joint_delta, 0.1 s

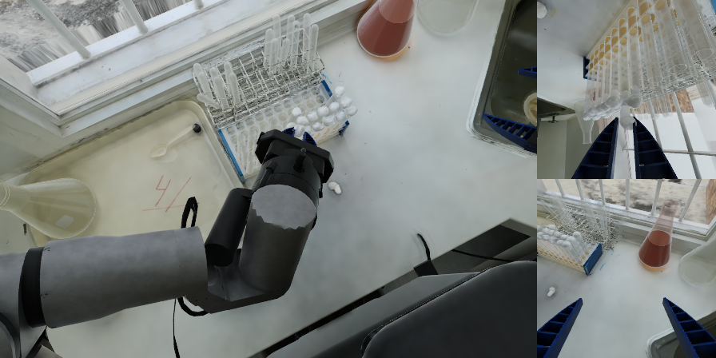R joints 61 -49 -71 -129 55 -57 45, 247 -413 235, 76 31 -57, 38 -93 0, 102. L joints -113 50 -88 -134 -131 -58 9, 357 -81 195, 55 -47 -70, 72 69 10, 17. Camera 213 51 751, 17 -8 -98, -44 -90 0

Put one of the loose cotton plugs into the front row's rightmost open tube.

L514496491501480501495484
